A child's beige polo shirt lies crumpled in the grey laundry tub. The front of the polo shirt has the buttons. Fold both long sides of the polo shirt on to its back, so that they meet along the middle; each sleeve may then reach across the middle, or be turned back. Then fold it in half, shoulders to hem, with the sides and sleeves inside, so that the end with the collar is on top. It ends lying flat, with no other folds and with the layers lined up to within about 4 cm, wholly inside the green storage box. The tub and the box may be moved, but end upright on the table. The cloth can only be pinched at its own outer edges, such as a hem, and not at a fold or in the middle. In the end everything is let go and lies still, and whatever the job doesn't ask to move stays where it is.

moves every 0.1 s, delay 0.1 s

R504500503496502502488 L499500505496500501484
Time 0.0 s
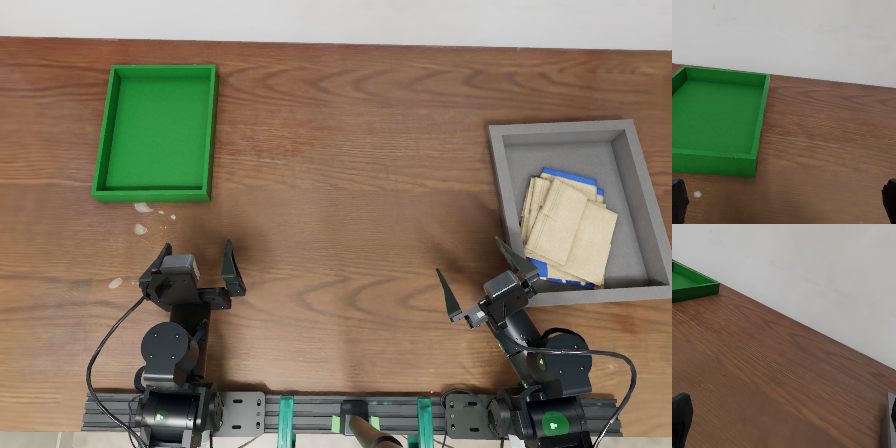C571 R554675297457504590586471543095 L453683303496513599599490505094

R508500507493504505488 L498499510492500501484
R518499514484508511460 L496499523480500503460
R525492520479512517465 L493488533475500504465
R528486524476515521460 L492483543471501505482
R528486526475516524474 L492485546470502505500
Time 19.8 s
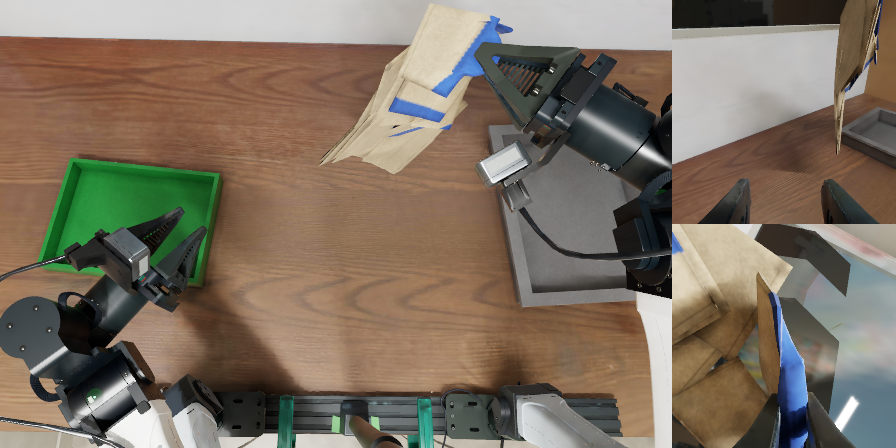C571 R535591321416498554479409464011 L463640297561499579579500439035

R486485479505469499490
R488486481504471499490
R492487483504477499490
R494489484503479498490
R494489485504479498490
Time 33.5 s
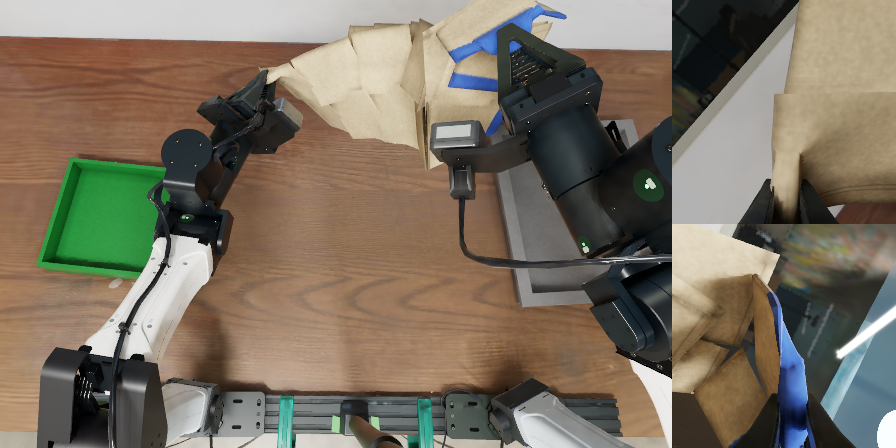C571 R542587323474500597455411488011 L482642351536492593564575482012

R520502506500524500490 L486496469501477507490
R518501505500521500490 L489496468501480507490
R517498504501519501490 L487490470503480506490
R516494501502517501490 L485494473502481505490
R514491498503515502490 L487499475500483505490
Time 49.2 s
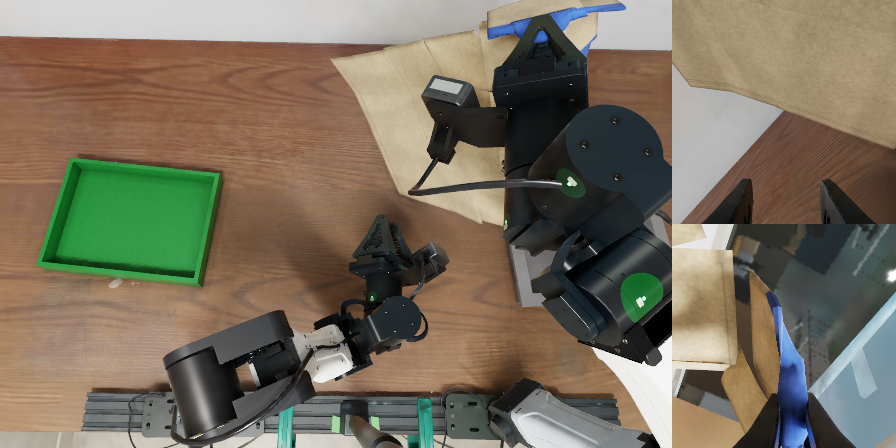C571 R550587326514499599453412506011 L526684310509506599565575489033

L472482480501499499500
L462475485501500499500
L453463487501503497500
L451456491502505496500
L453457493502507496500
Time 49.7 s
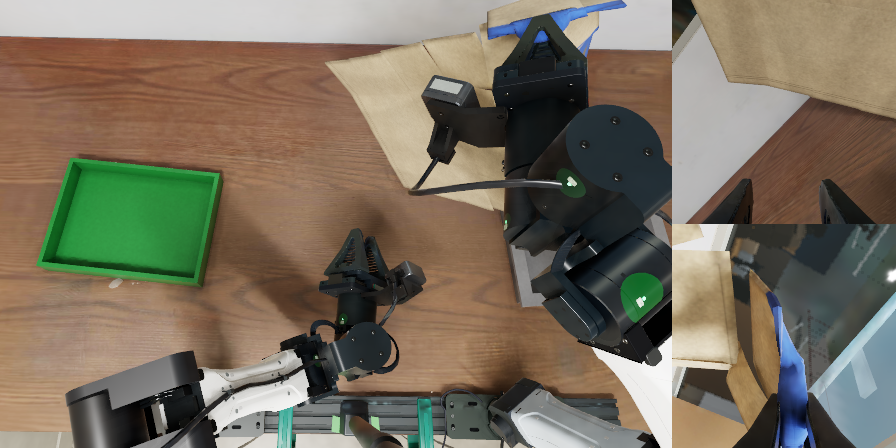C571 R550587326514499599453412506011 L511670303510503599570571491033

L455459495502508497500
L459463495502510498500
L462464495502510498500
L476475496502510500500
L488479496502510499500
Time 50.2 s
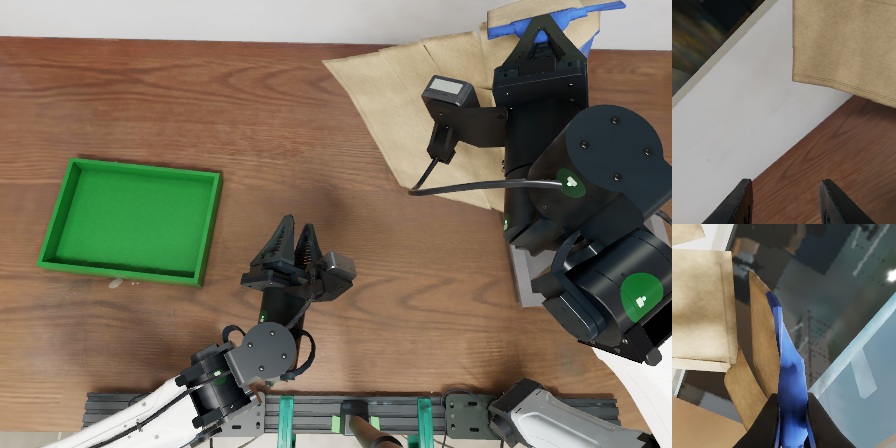C571 R550587326514499599453412506011 L490652302513500599575566490033

L500487498502509501500
L504491499502507501500
L506495499501505502500
L505497499501504502500
L503496500501503502500
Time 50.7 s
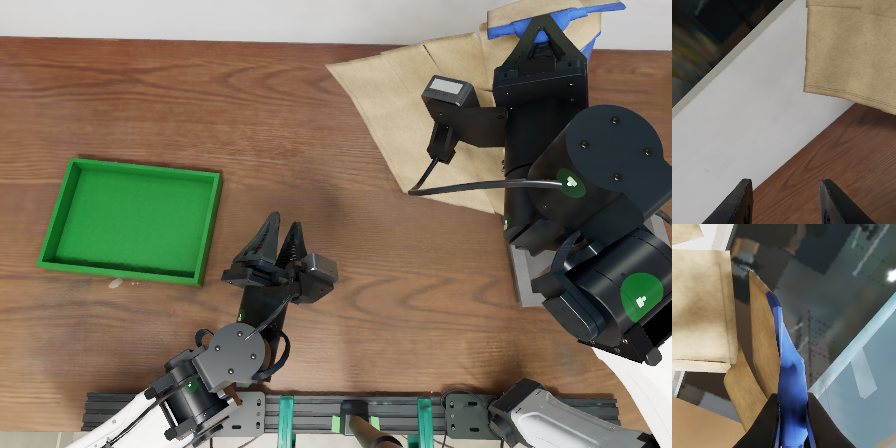C571 R550587326514499599453412506011 L489650302519499598574566487033

L503497500501503502500
L502497500
L501498499
hold
hold
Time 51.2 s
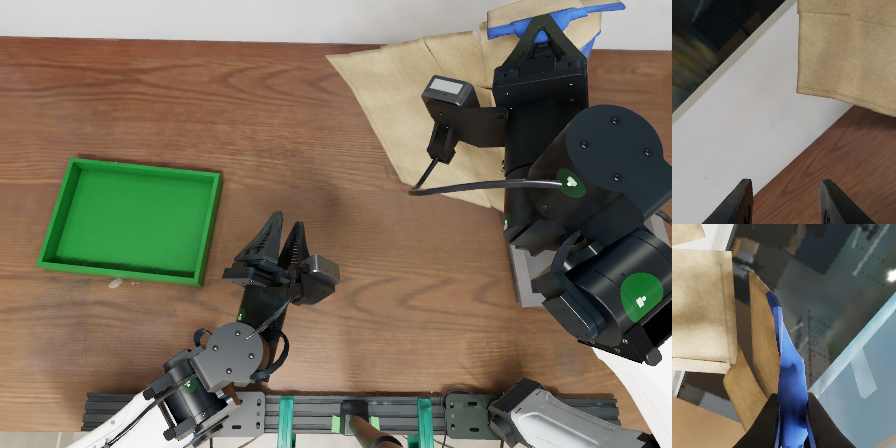C571 R550587326514499599453412506011 L490649301522498598573567485033

hold
hold
hold
hold
hold
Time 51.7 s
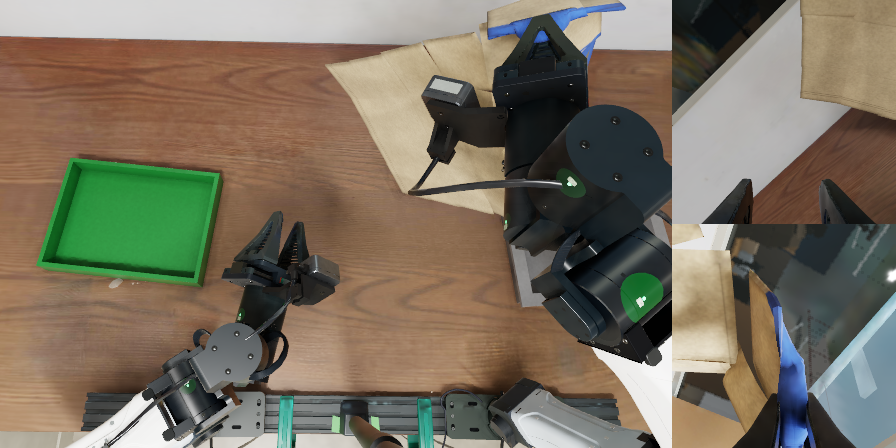C571 R550587326514499599453412506011 L490649301522498598573567485033

hold
hold
hold
hold
hold
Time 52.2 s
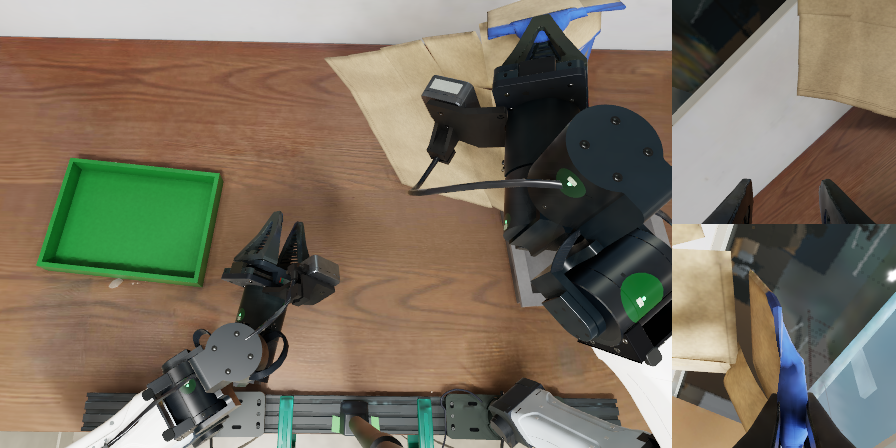C571 R550587326514499599453412506011 L490649301522498598573567485033

hold
hold
hold
hold
hold
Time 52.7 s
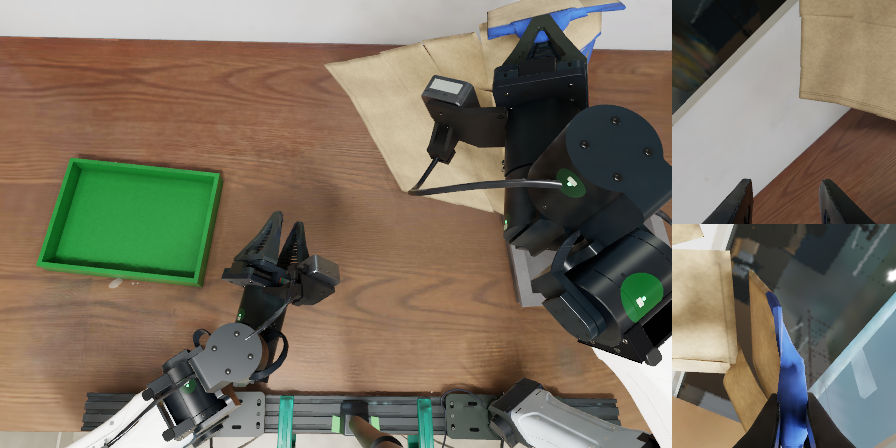C571 R550587326514499599453412506011 L490649301522498598573567485033

hold
hold
hold
hold
hold
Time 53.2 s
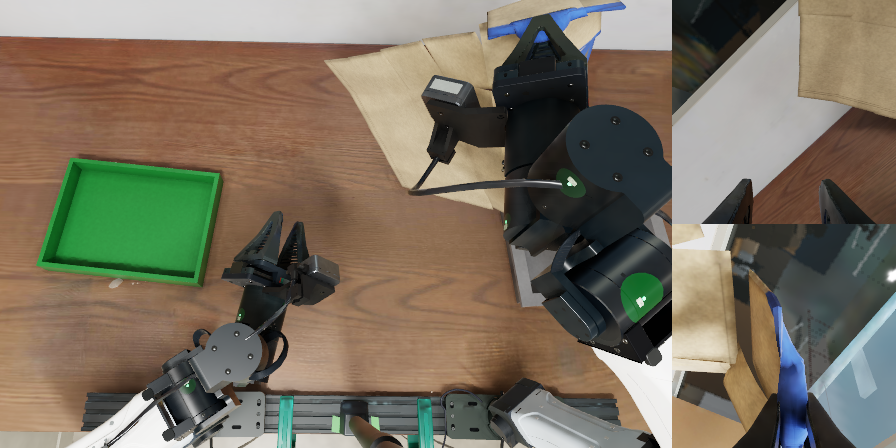C571 R550587326514499599453412506011 L490649301522498598573567485033

hold
hold
hold
hold
hold
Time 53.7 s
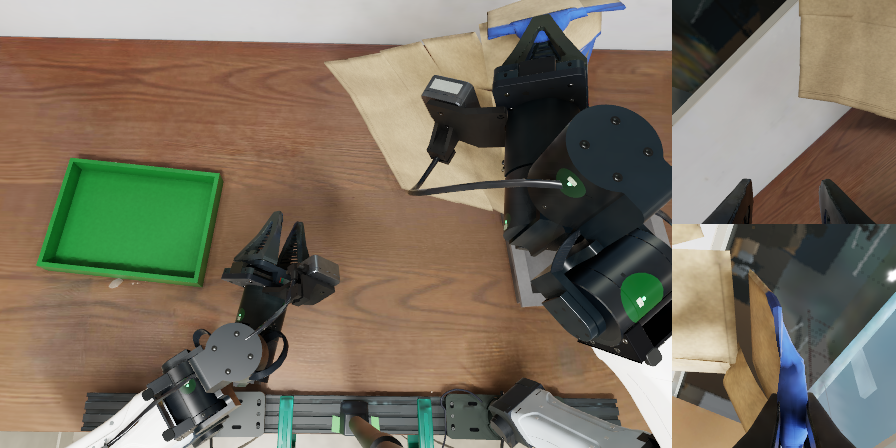C571 R550587326514499599453412506011 L490649301522498598573567485033

hold
hold
hold
hold
hold
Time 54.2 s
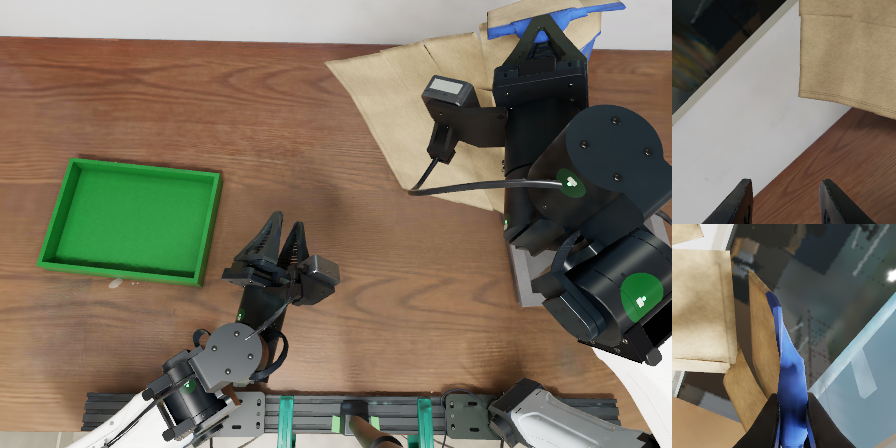C571 R550587326514499599453412506011 L490649301522498598573567485033

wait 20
L502502508500501500500
L503503517500503500500
L509507536500509501500
L517512551500515502500
L525517561500522503500
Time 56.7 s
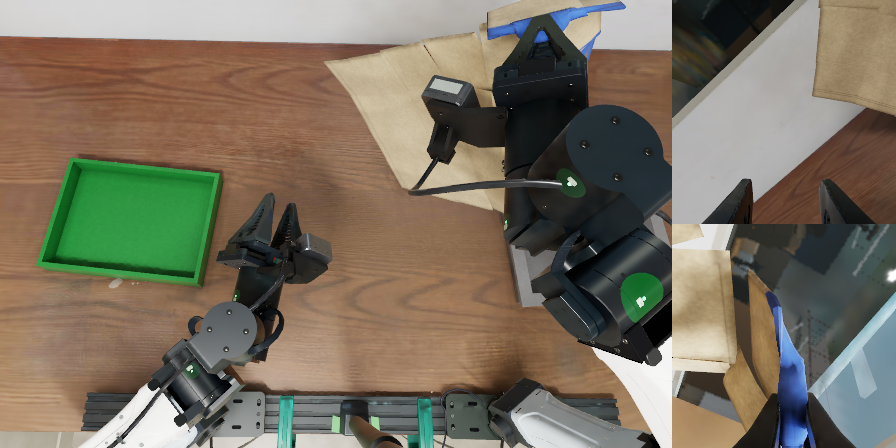C571 R550587326514499599453412506011 L487649313518496598574566489033

L531518562500527503500
L533516562500529503500
L534515560500529503500
L532511558502528503500
L529511556502526503500
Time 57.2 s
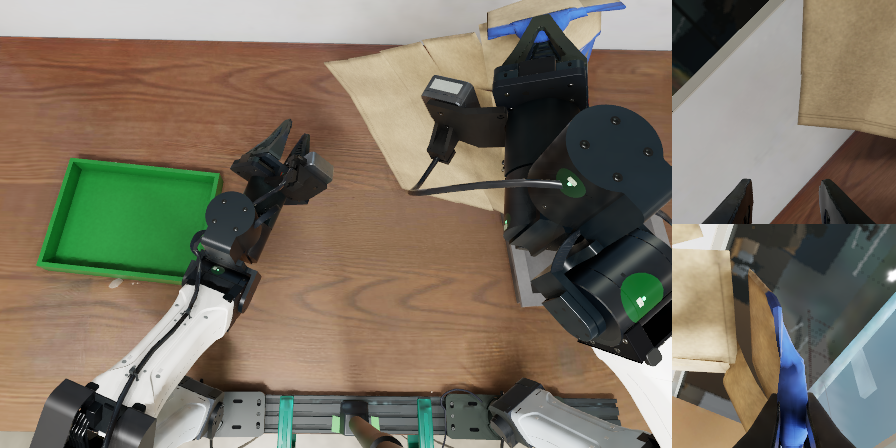C571 R550587326514499599453412506011 L493655344541496591568568472033

L523511540502522503500
L519508526502518502500
L515503510501512501500
L511502503501508501500
L507502499501505501500
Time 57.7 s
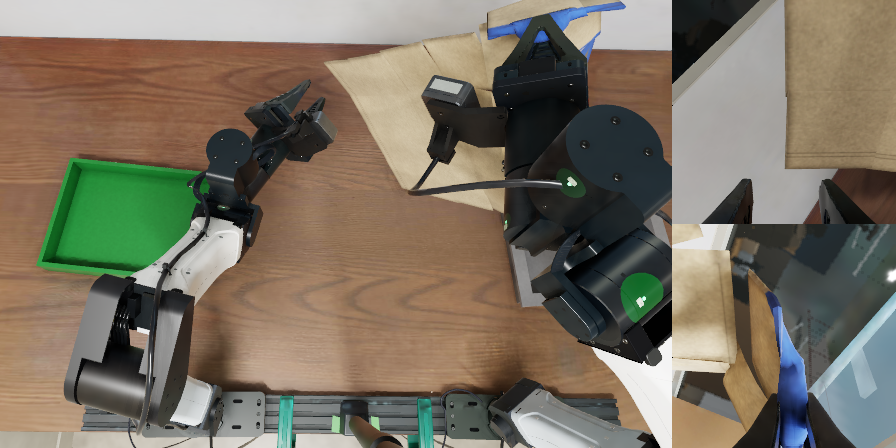C571 R550587326514499599453412506011 L498657356557496582561570462033

L505504500500503501500
L503505501
L502505501
L502504501
L501502500
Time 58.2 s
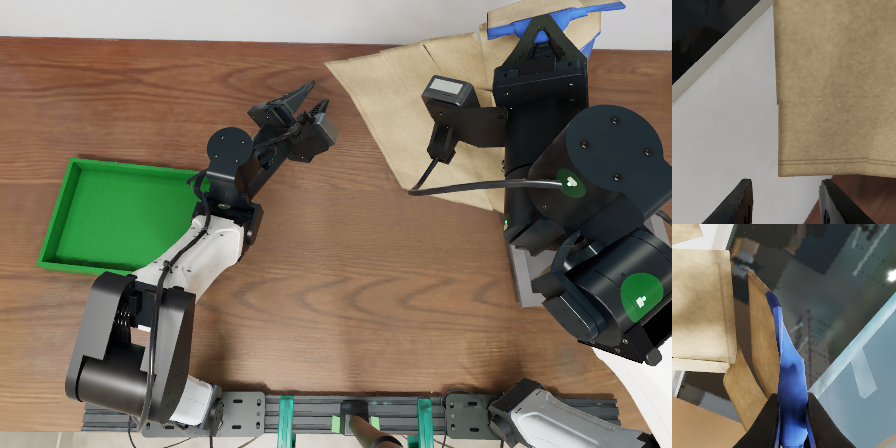C571 R550587326514499599453412506011 L500658356559496581559570460033

hold
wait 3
L502501504
L504501508
L509501517
L512501521
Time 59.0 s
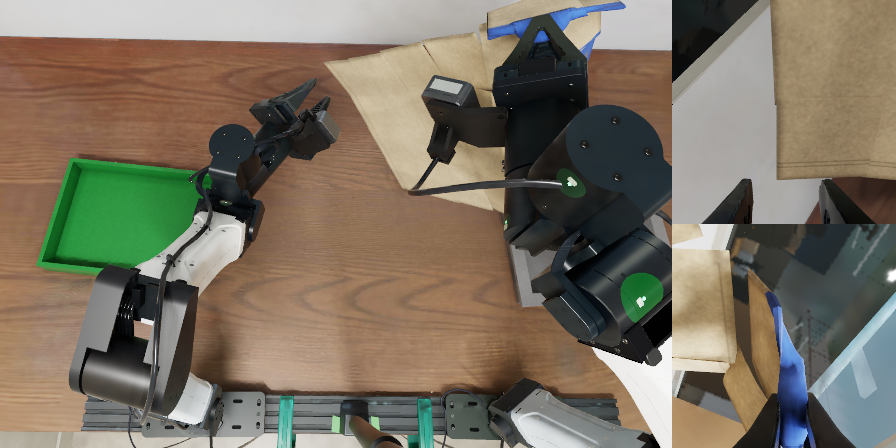C571 R550587326514499599453412506011 L500658359559496581559570460033

L511502518
L510504515
L511504513
L512503511
L510504508
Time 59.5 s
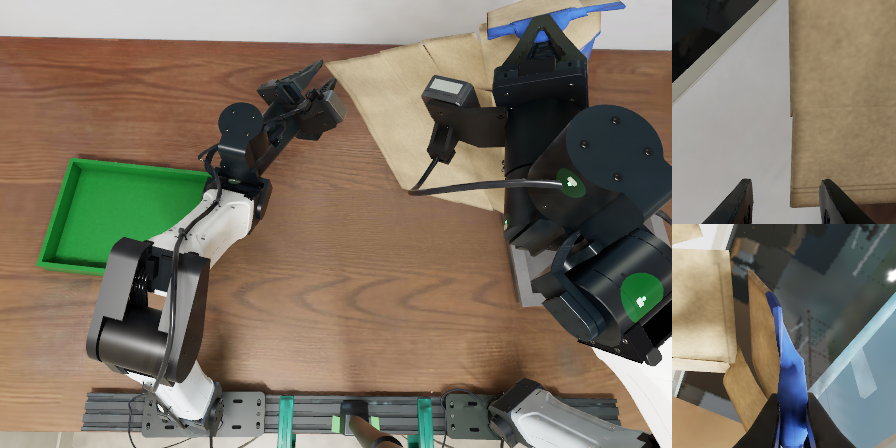C571 R550587326514499599453412506011 L503658366560495580559570461033

L508503507
L508504508
L508504508
L508504506
L507504505
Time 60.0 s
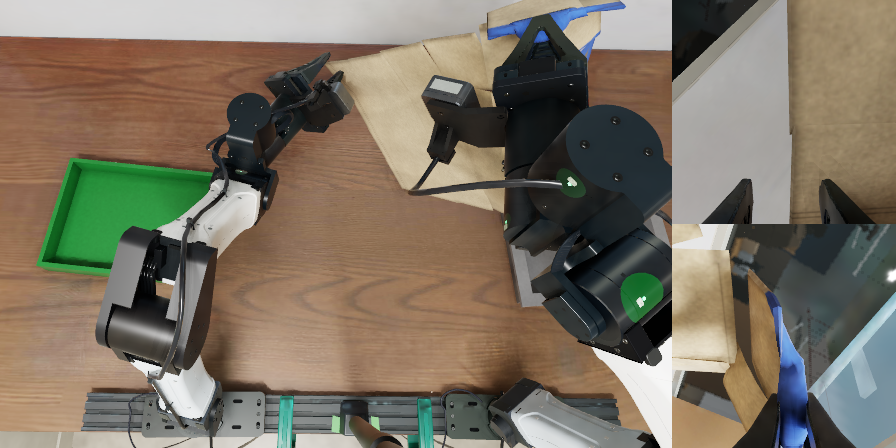C571 R550587326514499599453412506011 L505658369560495580559571460033

L506503505
L505504504
L504504502
L504505501
L504504501
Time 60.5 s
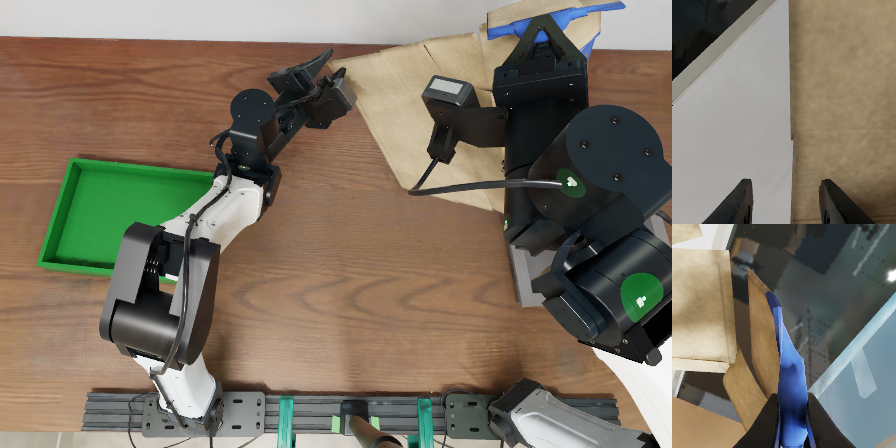C571 R550587326514499599453412506011 L506658370560495580559571461033

L504504501
L504504500
L502503500
L501502500
L499502501
hold
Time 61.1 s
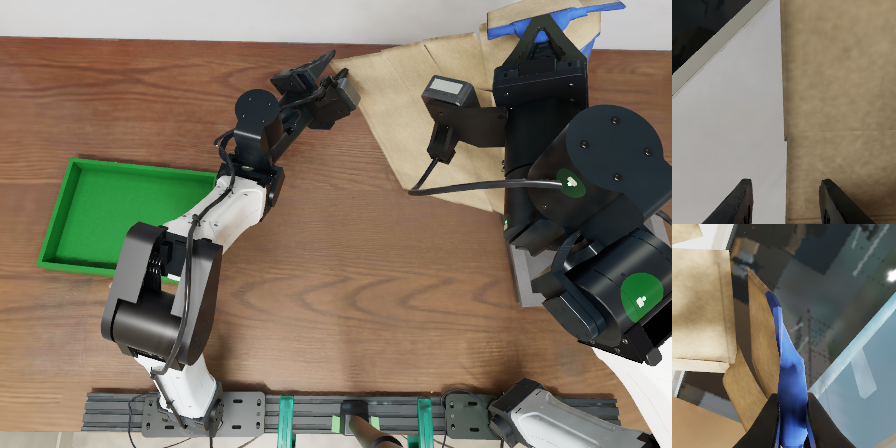C571 R550587326514499599453412506011 L507658370559496581559570461033

hold
hold
L501500499500500501467
L501500499500500501467
L500499500501500500489
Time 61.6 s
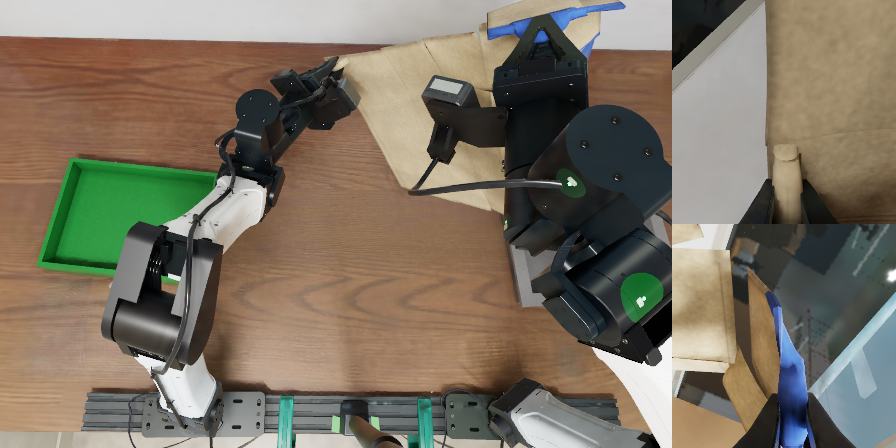C571 R550587326514499599453412506011 L507659371558497581559570460011

L500498500501500500489
L500499500501500500489
hold
hold
hold
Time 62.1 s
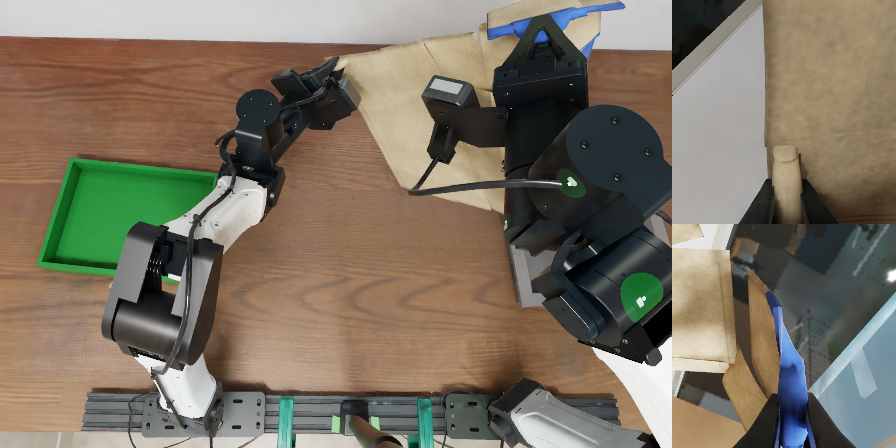C571 R550587326514499599453412506011 L507659371558496581559571461012

hold
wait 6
R502501496500500502490 L497496494500499502490
R505501493499500503490 L495492489500498504490
R511502485499500505490 L490483479501495509490
R515501479500500508490 L485469468503493511490
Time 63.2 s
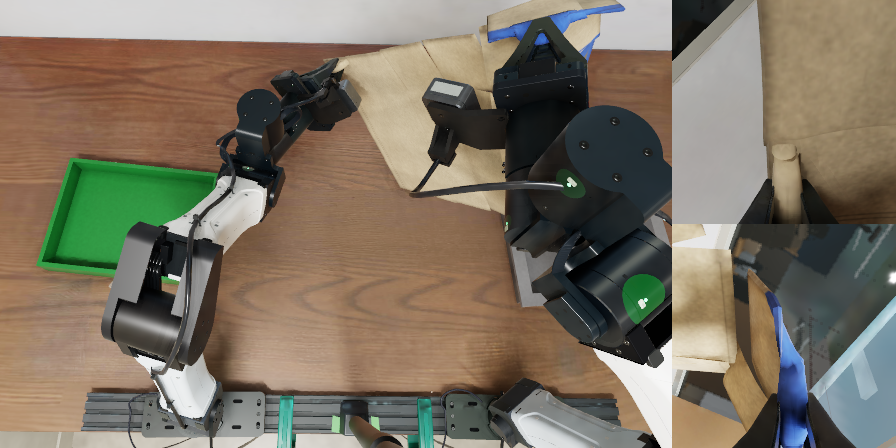C571 R551588325514501599453412508011 L506661369557502582556572459012

R516500478501501510490 L485461466506493511490
R515503479500501510490 L484460466507493512490
R512509482499500510490 L483469466505492514490
R512511482498501510490 L482473465504491515490
R512511482498501510490 L482469464505491515490
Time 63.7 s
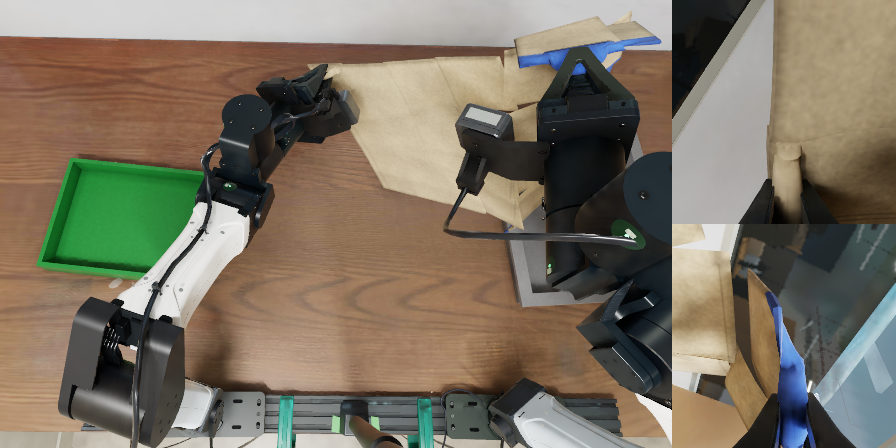C571 R558588316514502599462408508011 L501647357549508587546582466012

R512510482499501510490 L482468464506491514490
R512511482499501510490 L482468464506491514490
R507510488499501508490 L486479475504493511490
R506510489499501508490 L486479476504493511490
R506513489498501508490 L486476473503492511490
